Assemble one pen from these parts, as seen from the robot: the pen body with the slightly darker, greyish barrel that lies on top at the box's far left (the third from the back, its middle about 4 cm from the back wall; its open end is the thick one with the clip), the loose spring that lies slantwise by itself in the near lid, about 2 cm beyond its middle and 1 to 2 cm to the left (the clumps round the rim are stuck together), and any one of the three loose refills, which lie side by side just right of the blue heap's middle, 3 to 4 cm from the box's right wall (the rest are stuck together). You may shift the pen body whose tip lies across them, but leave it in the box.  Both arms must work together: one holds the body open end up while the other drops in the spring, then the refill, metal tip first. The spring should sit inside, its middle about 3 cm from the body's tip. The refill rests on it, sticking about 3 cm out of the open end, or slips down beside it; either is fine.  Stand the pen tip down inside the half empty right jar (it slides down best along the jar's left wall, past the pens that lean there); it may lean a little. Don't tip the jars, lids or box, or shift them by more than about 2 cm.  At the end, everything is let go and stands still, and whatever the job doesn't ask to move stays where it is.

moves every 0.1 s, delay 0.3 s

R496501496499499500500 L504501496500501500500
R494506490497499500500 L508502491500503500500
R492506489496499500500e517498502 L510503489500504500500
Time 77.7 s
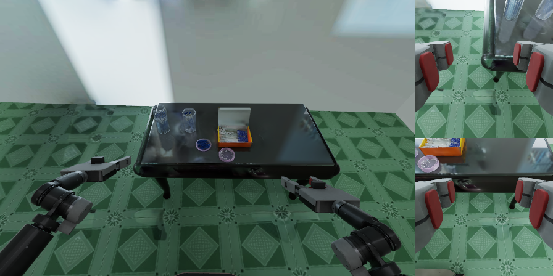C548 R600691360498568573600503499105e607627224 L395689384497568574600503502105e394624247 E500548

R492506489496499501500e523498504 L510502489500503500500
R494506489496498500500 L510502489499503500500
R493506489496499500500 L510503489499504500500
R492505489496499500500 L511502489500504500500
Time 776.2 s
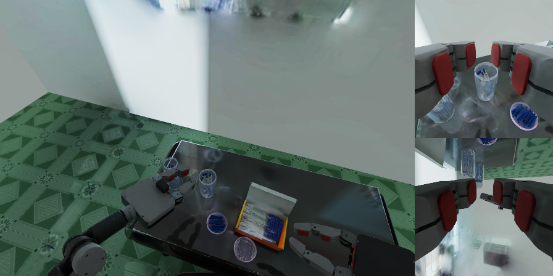C548 R570661299422537551445499416034e646592195 L488667358563531571574503433032e406624227 E500549

hold
hold
hold
hold
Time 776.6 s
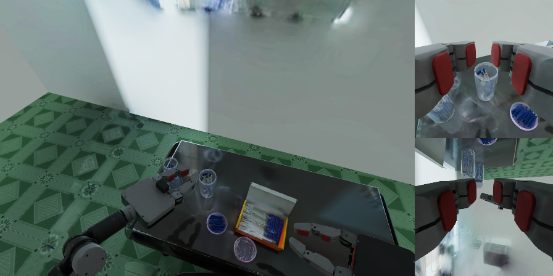C548 R570661299422537551445499416034e646592195 L488667358563531571574503433032e406624227 E500549

hold
hold
hold
hold
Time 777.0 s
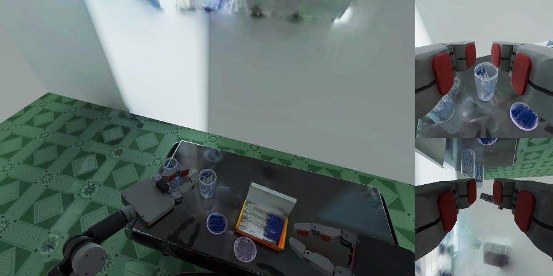C548 R570661299422537551445499416034e646592195 L488667358563531571574503433032e406624227 E500549

hold
hold
hold
hold
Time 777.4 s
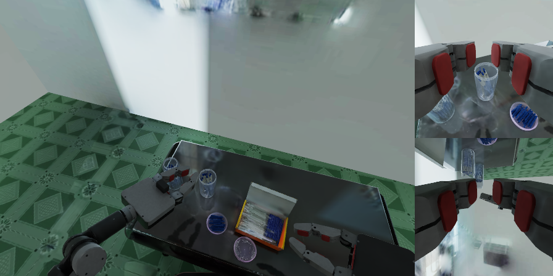C548 R570661299422537551445499416033e646592195 L488667358563531571574503433032e406624227 E500549

hold
hold
hold
hold
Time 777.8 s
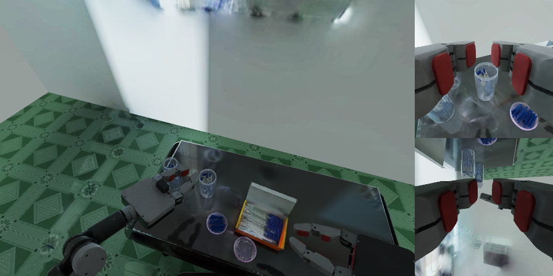C548 R570661299422537551445499416032e646592195 L488667358563531571574503433032e406624227 E500549

hold
hold
hold
hold
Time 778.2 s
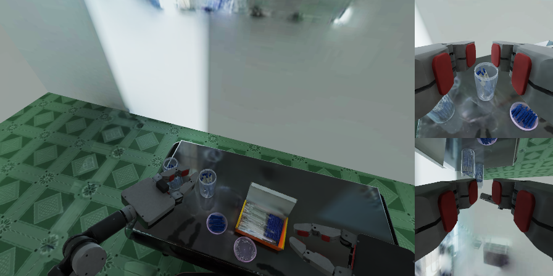C548 R570661299422537551445499416034e646592195 L488667358563531571574503433032e406624227 E500549

hold
hold
hold
hold
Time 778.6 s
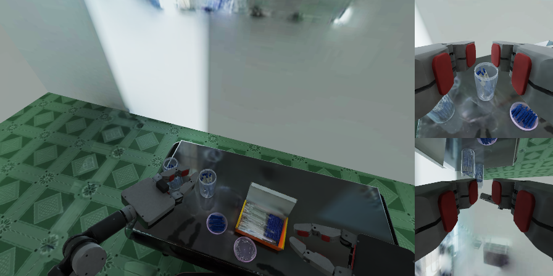C548 R570661299422537551445499416034e646592195 L488667358563531571574503433032e406624227 E500549

hold
hold
hold
hold
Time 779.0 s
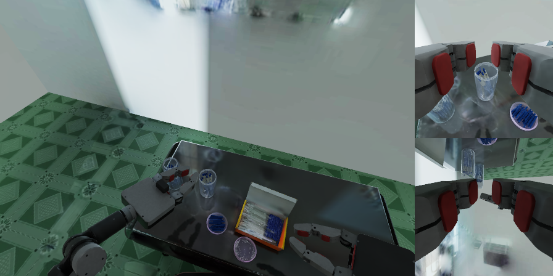C548 R570661299422537551445499416032e646592195 L488667358563531571574503433032e406624227 E500549

hold
hold
hold
hold
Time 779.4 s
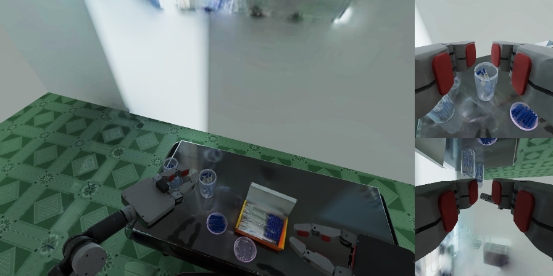C548 R570661299422537551445499416033e646592195 L488667358563531571574503433032e406624227 E500549

hold
hold
hold
hold
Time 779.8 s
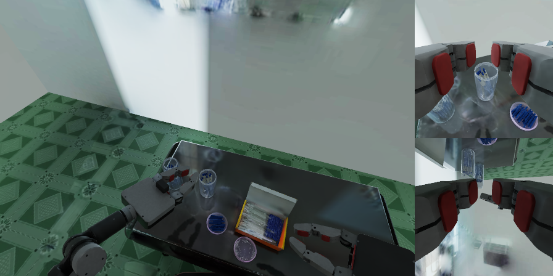C548 R570661299422537551445499416031e646592195 L488667358563531571574503433032e406624227 E500549

hold
hold
hold
hold
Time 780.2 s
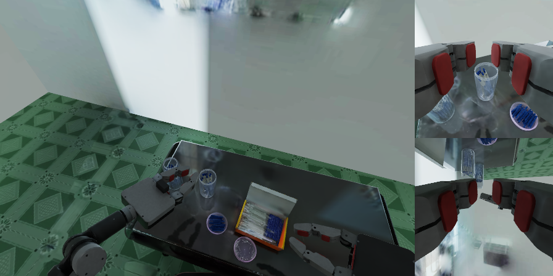C548 R570661299422537551445499416030e646592195 L488667358563531571574503433032e406624227 E500549

hold
hold
hold
hold
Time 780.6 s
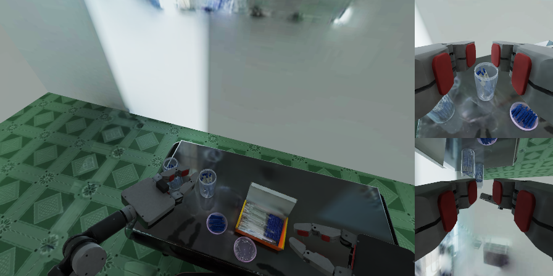C548 R570661299422537551445499416030e646592195 L488667358563531571574503433032e406624227 E500549

hold
hold
hold
hold
